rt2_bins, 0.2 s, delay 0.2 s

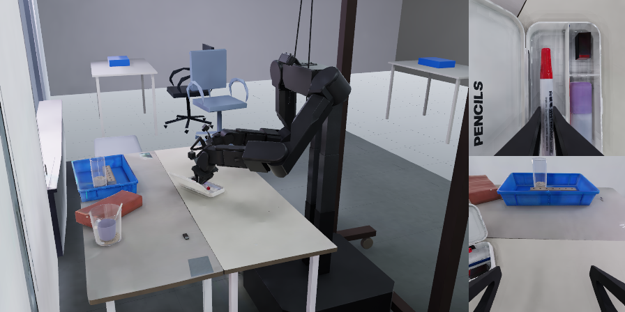R 444 -227 96, 93 1 -36, 2 -100 2, 99. L 488 -6 34, 20 -39 -90, -88 -47 1, 12. Camera 936 1691 797, -32 -88 -34, -94 34 0

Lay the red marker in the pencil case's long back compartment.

0 128 128 128 128 128 128 3 128 128 128 128 128 128 255
